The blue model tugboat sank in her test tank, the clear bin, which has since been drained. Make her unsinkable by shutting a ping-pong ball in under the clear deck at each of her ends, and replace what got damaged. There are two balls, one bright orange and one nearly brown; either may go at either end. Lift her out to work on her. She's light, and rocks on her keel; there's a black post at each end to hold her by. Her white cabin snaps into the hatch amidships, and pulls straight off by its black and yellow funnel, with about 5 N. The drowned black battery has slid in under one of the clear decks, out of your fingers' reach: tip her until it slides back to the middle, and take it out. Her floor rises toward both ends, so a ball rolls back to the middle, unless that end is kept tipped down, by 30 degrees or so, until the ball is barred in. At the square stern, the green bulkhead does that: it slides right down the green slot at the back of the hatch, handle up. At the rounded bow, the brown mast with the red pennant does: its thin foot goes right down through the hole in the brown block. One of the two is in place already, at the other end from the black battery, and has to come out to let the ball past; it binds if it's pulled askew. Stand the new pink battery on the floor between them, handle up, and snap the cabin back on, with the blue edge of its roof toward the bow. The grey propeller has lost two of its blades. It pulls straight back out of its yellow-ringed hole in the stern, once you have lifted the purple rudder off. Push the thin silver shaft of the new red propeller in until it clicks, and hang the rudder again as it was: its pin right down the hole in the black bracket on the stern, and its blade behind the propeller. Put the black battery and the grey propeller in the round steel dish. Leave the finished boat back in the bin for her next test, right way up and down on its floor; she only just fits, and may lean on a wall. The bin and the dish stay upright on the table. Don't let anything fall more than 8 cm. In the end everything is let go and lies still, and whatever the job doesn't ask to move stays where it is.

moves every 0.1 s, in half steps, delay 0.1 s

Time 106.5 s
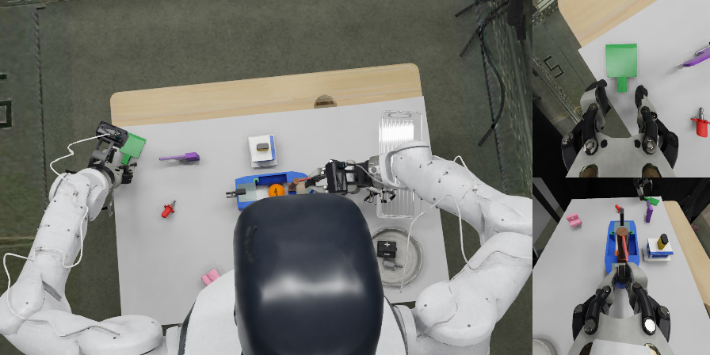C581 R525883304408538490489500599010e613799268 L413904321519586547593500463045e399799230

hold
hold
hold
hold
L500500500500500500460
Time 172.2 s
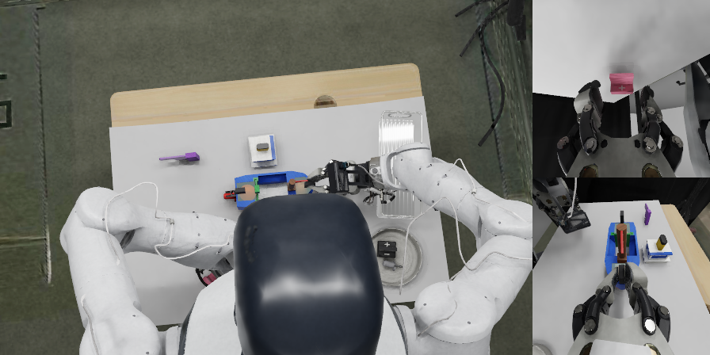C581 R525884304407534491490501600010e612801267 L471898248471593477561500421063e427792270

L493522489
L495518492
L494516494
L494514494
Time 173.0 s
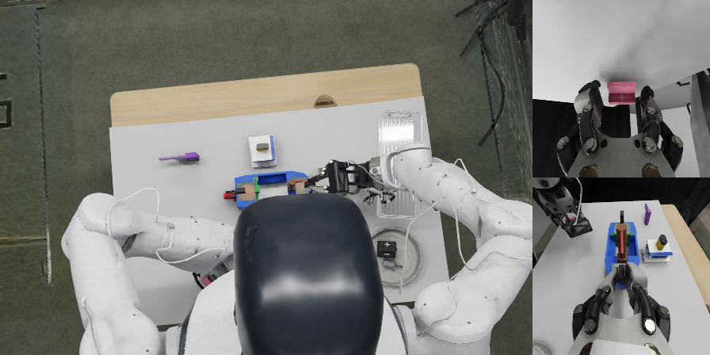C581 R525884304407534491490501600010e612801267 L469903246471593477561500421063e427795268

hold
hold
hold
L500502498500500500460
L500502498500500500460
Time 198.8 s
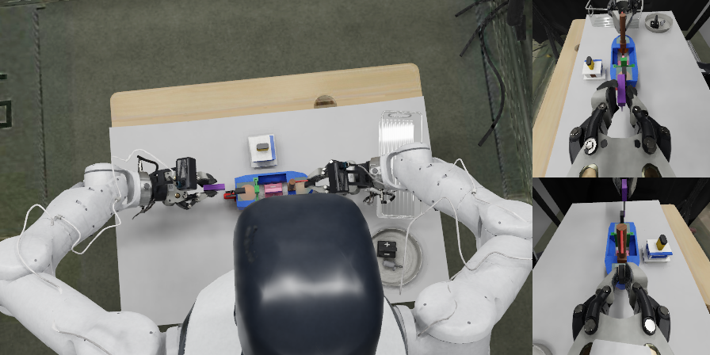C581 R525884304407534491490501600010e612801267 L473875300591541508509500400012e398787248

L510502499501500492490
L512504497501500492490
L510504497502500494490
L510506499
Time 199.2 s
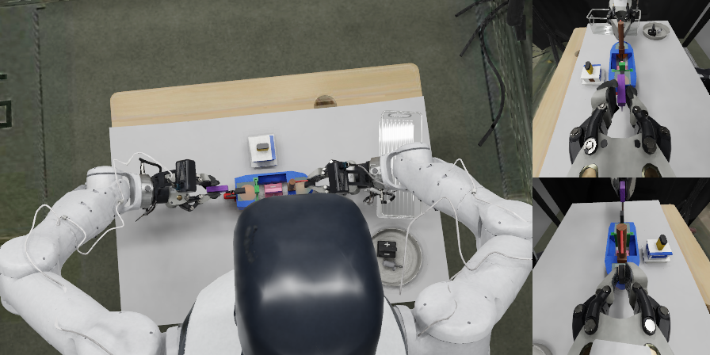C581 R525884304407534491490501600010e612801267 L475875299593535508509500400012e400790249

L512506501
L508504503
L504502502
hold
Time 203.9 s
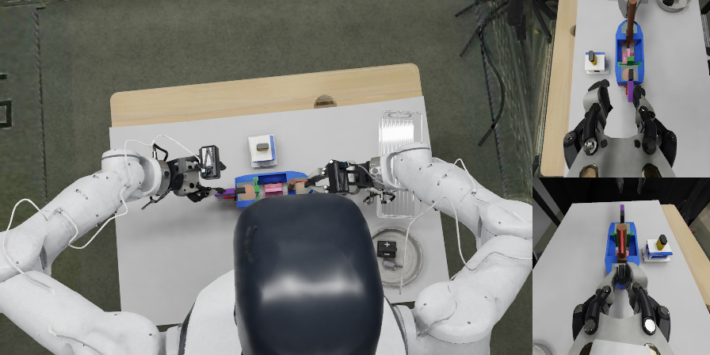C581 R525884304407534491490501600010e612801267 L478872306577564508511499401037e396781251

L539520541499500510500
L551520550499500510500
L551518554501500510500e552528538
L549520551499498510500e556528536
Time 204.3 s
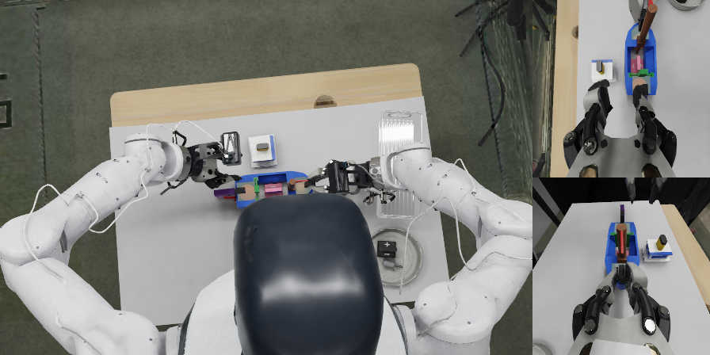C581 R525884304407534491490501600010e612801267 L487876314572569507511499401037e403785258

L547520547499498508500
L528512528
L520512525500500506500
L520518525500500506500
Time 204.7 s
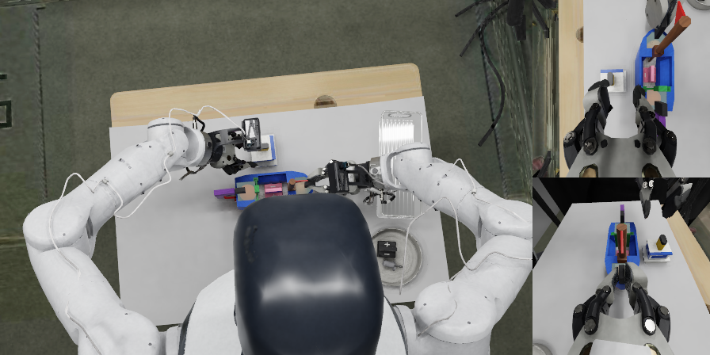C581 R525884304407534491490501600010e612801267 L494879321568573508511500401037e413789264

L524514524500500504500
L517514519500500504500
L513512517500498504500
L511510513
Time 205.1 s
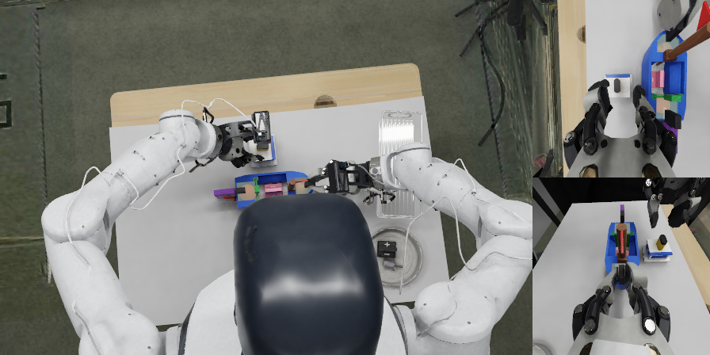C581 R525884304407534491490501600010e612801267 L499882326566575507511500401037e419790267

L505506508
L504506506500500502500
L504510504
L506512504
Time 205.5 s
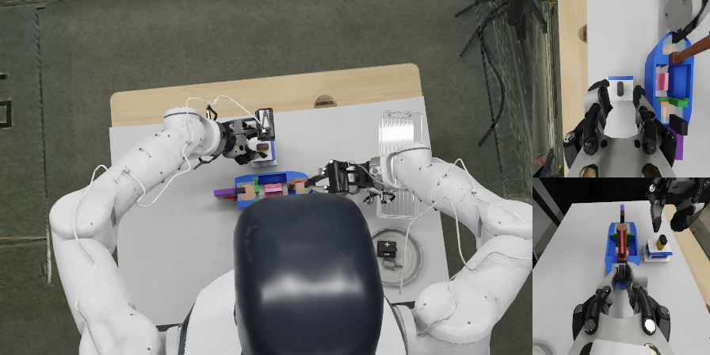C581 R525884304407534491490501600010e612801267 L500883327565575508512500401037e422791268

L506512504
L504510502500500502500
L502506500
L500504498
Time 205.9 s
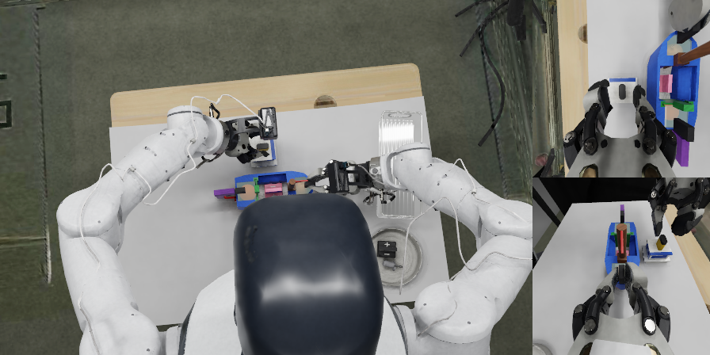C581 R525884304407534491490501600010e612801267 L501885328565576508512500401037e424792269

hold
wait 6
L498512500
L498520500
L500522498
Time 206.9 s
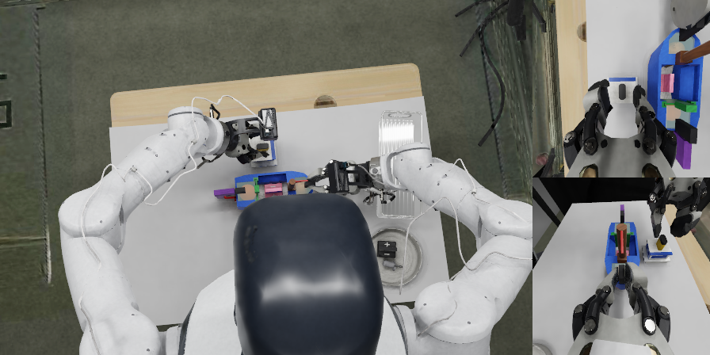C581 R525884304407534491490501600010e612801267 L501887328564576508512500401037e425792269

L502516498
L502514498
L500514498
L500514498
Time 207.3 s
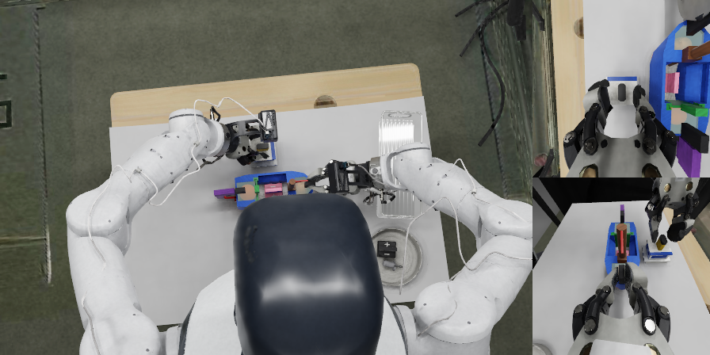C581 R525884304407534491490501600010e612801267 L501890328564576508512501401037e428794269

L500514498
L502508500
hold
hold
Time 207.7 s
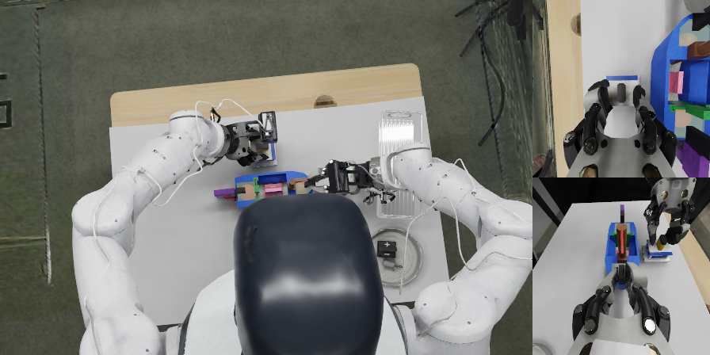C581 R525884304407534491490501600010e612801267 L501893328564576508512500401037e430795269

hold
hold
L500498498498502500462
L500498500500502500462
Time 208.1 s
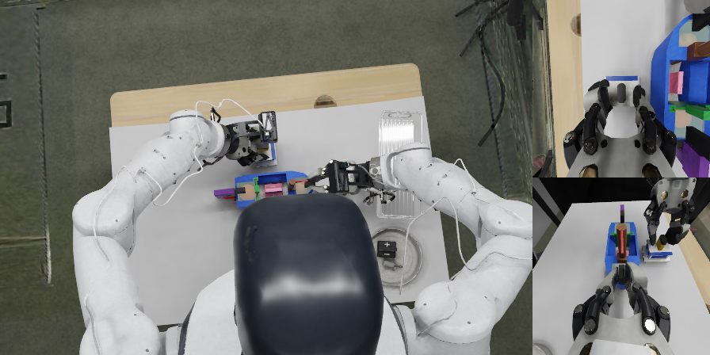C581 R525884304407534491490501600010e612801267 L501893328564576507512500401031e430795269

L500498504500500500476
L500498504500498500487
L500498502500500500487
L500498502502500500487
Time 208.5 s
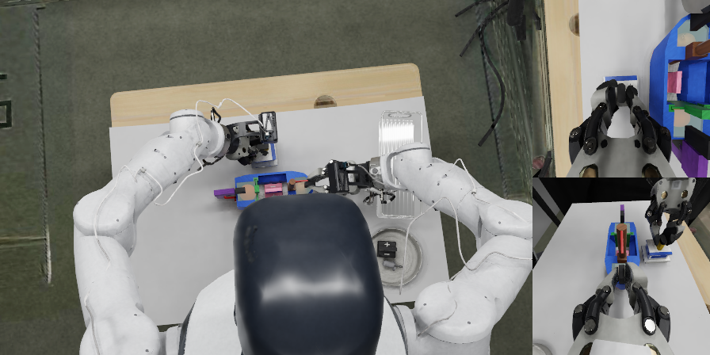C581 R525884304407534491490501600010e612801267 L501893328564576507511499401013e430795269

hold
hold
hold
hold
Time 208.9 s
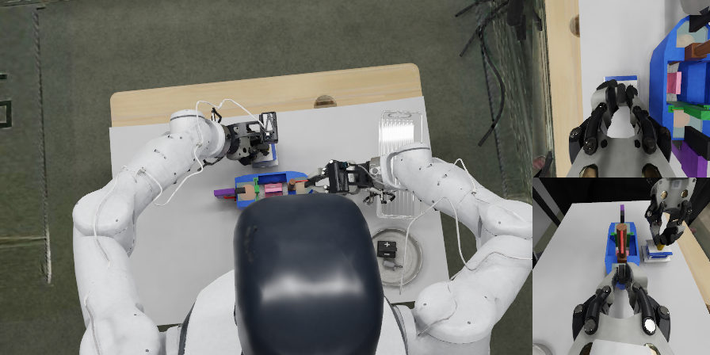C581 R525884304407534491490501600010e612801267 L501892328564576507511500401013e429794269

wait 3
L500486502
L500472502
L504438498
L505416492
L511400481
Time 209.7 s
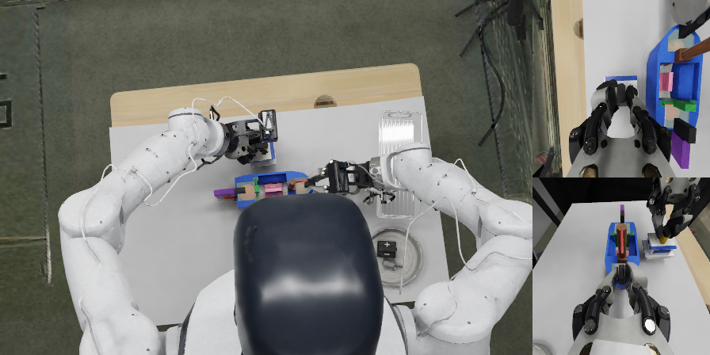C581 R525884304407534491490501600010e612801267 L500885327563577507512500401013e423791268

L514398471
L519418453
L520442441500504498490
L521478429
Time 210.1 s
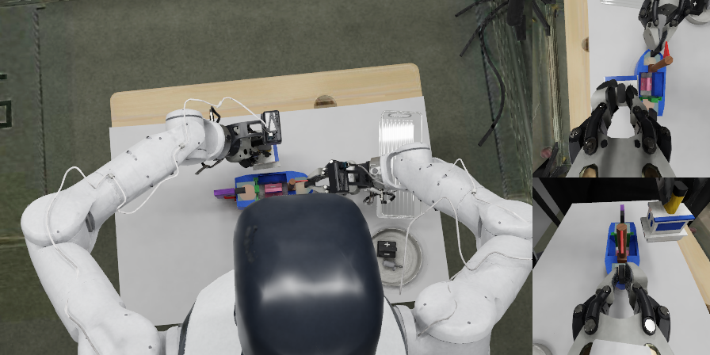C581 R525884304407534491490501600010e612801267 L503868320564577508512500401013e412785266

L518498437
L514512441
L511510453e491518479
L508512464e495518482
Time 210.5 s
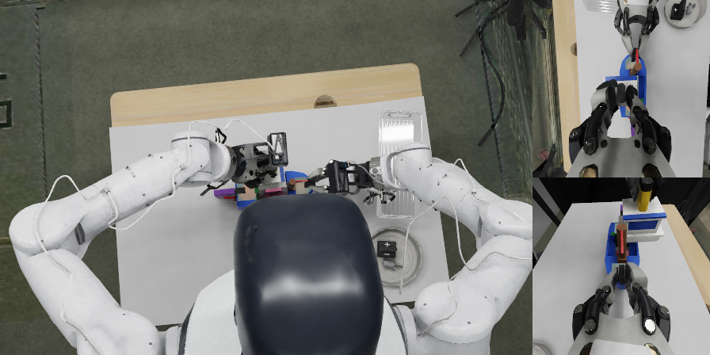C581 R525884304407534491490501600010e612801267 L506867309564576507510500401013e408785262

L510514475
L507514480
L505512482
L505508482
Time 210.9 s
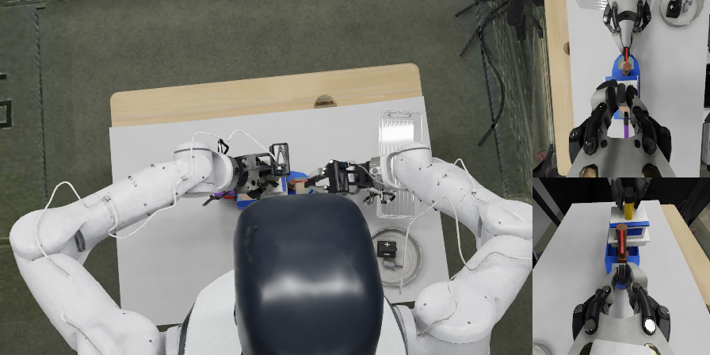C581 R525884304407534491490501600010e612801267 L507869305564577507511500401013e407788260

L505508484
L505512490
L502514494
L502512496
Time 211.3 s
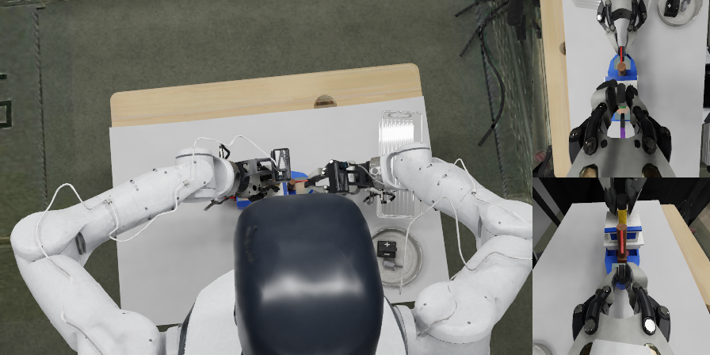C581 R525884304407534491490501600010e612801267 L507871303564576507510500401013e407789259

L502506496
L502502496
L502502498
hold
L502502498
L504500496
L504500496
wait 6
L498506498498504500490
L496510498496506500490
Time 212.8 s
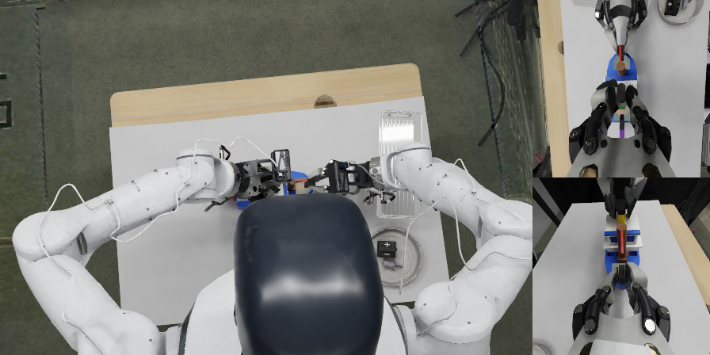C581 R525884304407534491490501600010e612801267 L508872302564576506510499400013e408789259

L494510502
L498508504
L500510502
L498514500
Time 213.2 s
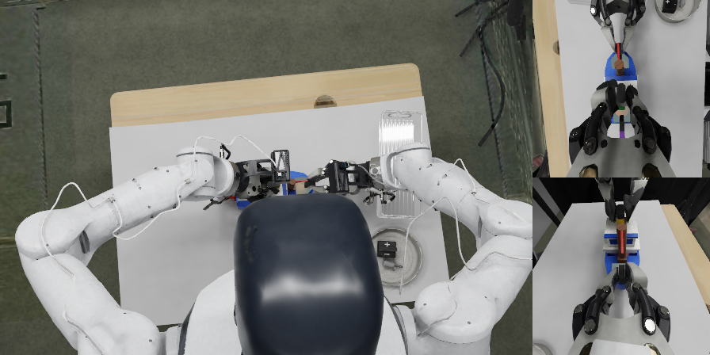C581 R525884304407534491490501600010e612801267 L507874302565576504508498400013e409790260

L498516500
L498516500
L498516498
L496516498
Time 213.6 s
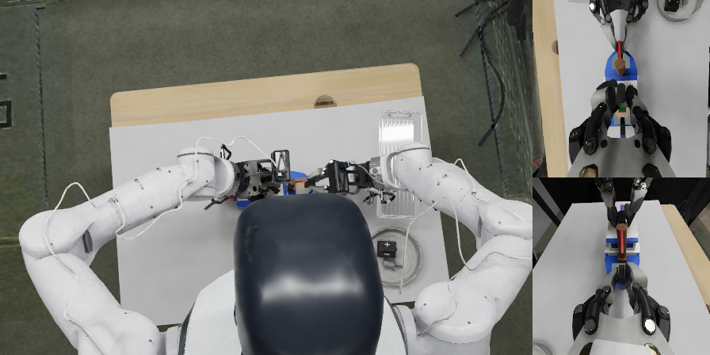C581 R525884304407534491490501600010e612801267 L507876302565576504508498400013e410791260

L496514498
L498512500
L498512498
L494512498
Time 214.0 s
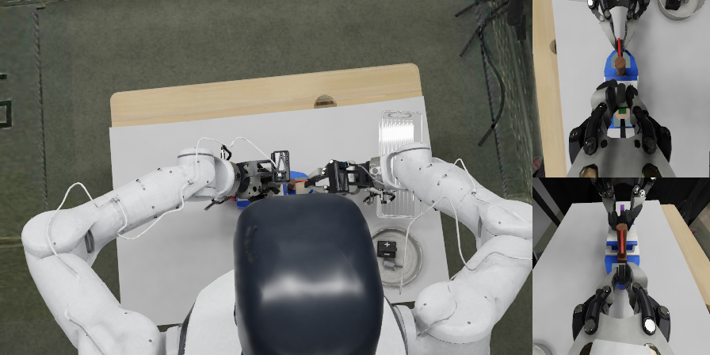C581 R525884304407535491491501600010e612801267 L508878302565576504508498400013e410791260

L500500500500500500490
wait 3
L500502500500500500529
L500502500500500500529
L498500500500500500523
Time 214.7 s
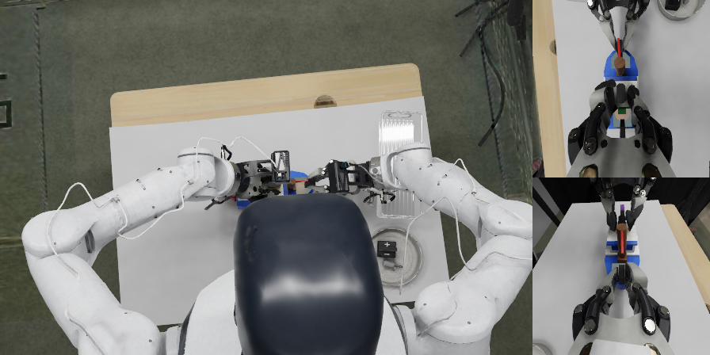C581 R525884304407535491491501600010e612801267 L508878302566575504508498400027e410791260

L498500502500500500506
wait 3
L498498502
L498496502
L494482502
L490466501
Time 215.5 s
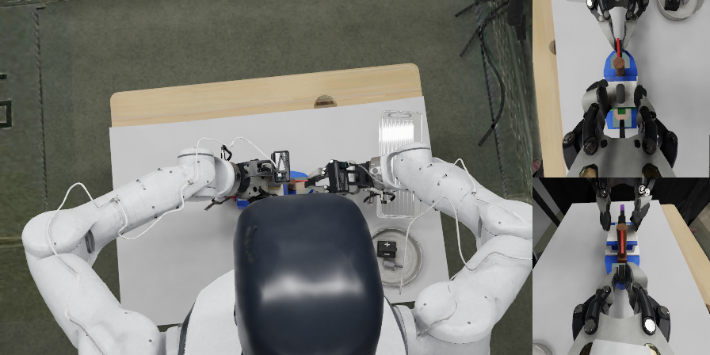C581 R525884304407535491491501600010e612801267 L508877302566575503508498400041e410791259

L474450500
L460442497
L470462500
L462470497
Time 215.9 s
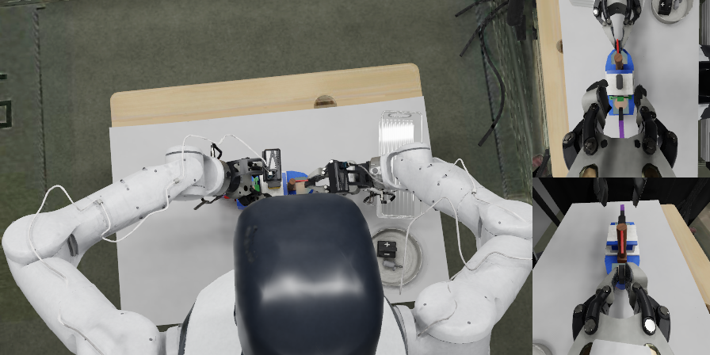C581 R525884304407535491491501600010e612801267 L503869302566575503508498400041e403786257

L447468490
L438466494
R500494500 L440466492
R500486500 L436466492
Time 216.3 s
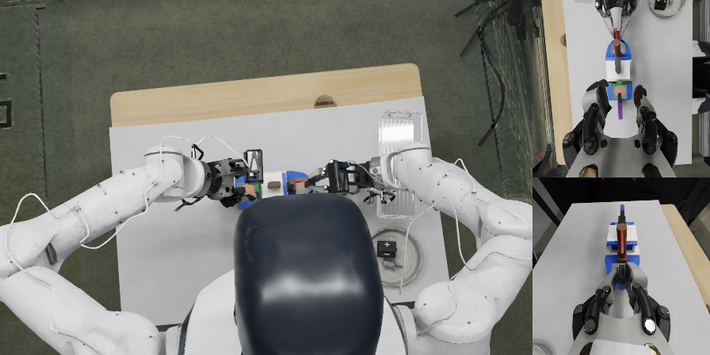C581 R525884304407535491490501600010e613801267 L492863299566575503507498400041e396780252

R502480502 L434466494
R510462505500508502491 L436466492
R516446505502516504491 L434466492e467472454
R520440503502518504491 L434466492
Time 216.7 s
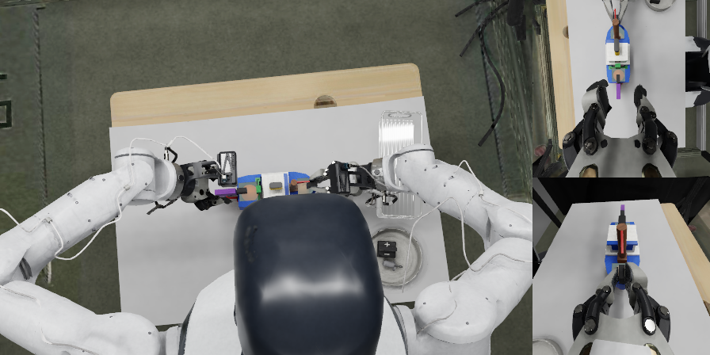C581 R527880303407536494493501600010e617798265 L479856297566575503507498400041e389773244

R526438496500522502491 L436466492
R532432498500526502491 L437468490
R532440496500524502491 L442470494
R534450494500530502491 L454476495
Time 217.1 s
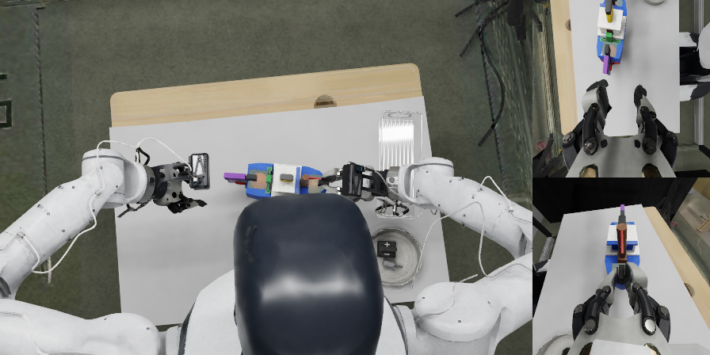C581 R533869303407537509510500600010e629789256 L467850295566575503507497400041e384767236

R538454495500536504491 L464480496
R543464491500538504491 L480488499
R541474491500540502491 L494496502
R539478489500538502491
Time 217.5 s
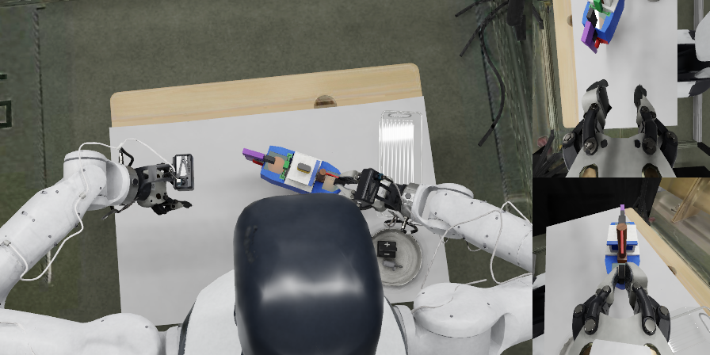C581 R542862303413536533536499593010e637780247 L461847294566575503508498400041e382764231

R539478485498538502491
R541482487498538502491
R541484487500538502491
R541490487500540502491
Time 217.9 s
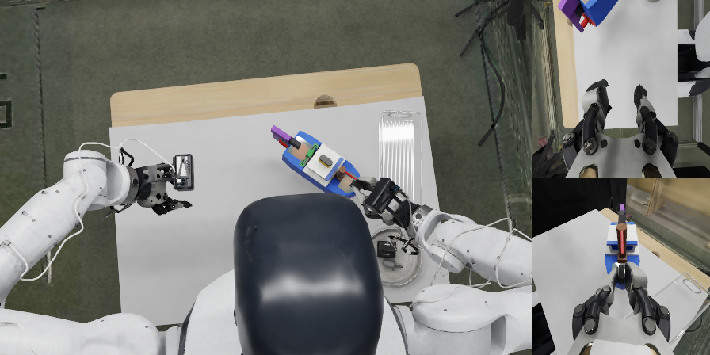C581 R551860301426536557561499579010e640774241 L461847294566575503508498400041e382764232

R541494487500538502491
R541496487500538502491 Le500488506
R543496487500538502491 Le500488506
R543496487500538504491
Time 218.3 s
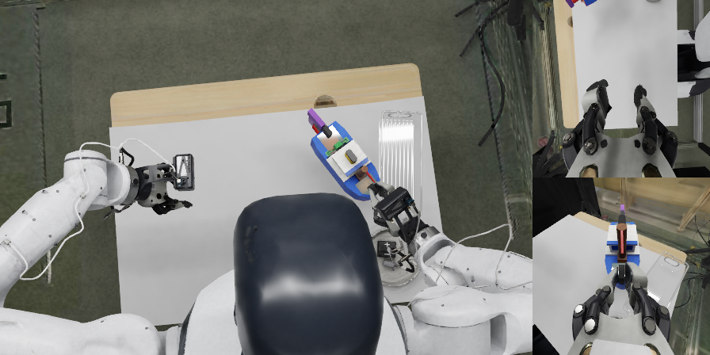C581 R561859299446536576581499558010e641773239 L461847294566575503507498400041e382763232

R543496487500538502491
R541496487500538502491
R539496489500538502491
R539496491502538502491
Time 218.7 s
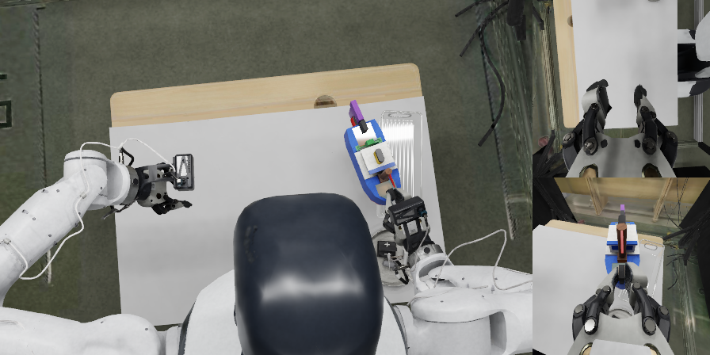C581 R571859296470536588595499532010e640775238 L461847294566575503507498400041e382762232

R535494492502534502491
R520496495502522502491
R516498499502516502491
R518500501502516500491e497516484
